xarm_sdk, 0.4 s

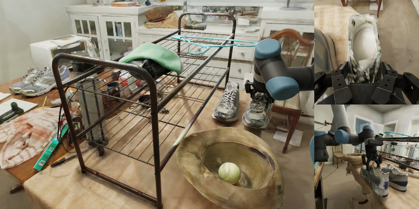R 329 -382 108, -4 -51 -86, -100 6 1, 61. Camera 279 522 553, 47 -73 -50, -85 -52 -3
arm.set_servo_cartesian([329.3, -381.7, 108.1, 179.4, -30.8, -93.3])
arm.set_gripper_position(608)

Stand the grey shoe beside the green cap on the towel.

arm.set_servo_cartesian([333.9, -385.5, 100.1, 179.3, -30.8, -93.1])
arm.set_gripper_position(207)
